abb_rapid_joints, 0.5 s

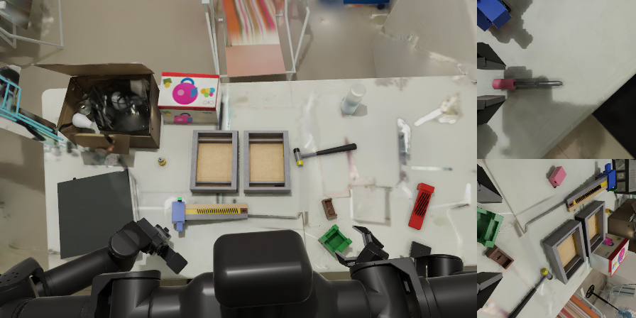R joints 16 -102 67 -125 -18 -26 -34, 170 -281 167, 63 51 -59, 75 -60 29, 82. L joints 0 76 -55 -127 -50 16 -60, 197 293 47, 5 5 -100, -72 70 0, 32. Camera 36 23 1308, 33 0 -94, -3 -100 -1
T_ROB_R: MoveAbsJ [16.3,-101.5,66.5,-125.3,-18.4,-26.1,-34.3], vmax, fine, tool0;
T_ROB_R: g_MoveTo 81.5;
T_ROB_L: MoveAbsJ [-0.4,75.6,-54.6,-127.3,-49.6,15.7,-59.9], vmax, fine, tool0;
T_ROB_L: g_MoveTo 31.9;

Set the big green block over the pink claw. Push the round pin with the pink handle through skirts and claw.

T_ROB_R: MoveAbsJ [17.4,-93.3,67.6,-116.1,-30.4,-29.2,-25.5], vmax, fine, tool0;
T_ROB_R: g_MoveTo 82.3;
T_ROB_L: MoveAbsJ [1.1,75.3,-53.0,-127.2,-49.8,15.3,-60.2], vmax, fine, tool0;
T_ROB_L: g_MoveTo 31.1;
